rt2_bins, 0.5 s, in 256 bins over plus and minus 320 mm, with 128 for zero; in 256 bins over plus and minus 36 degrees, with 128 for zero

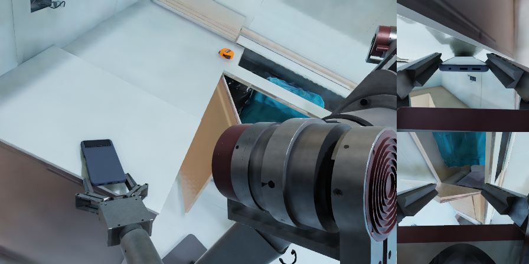R -62 -430 -16, 5 -77 -64, 4 -64 77, 82. L 312 383 28, 80 -38 -46, 43 90 0, 80. Camera 42 669 621, 28 -69 -66, -70 -62 35

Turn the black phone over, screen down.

0 128 128 128 128 128 128 0 128 128 126 131 132 127 134
